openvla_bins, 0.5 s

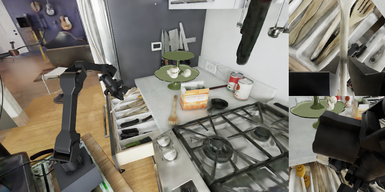R -151 20 937, 43 71 56, 79 0 -61, 9. Camera 544, -9 -83 -54

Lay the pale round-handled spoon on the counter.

165 111 138 122 97 100 0
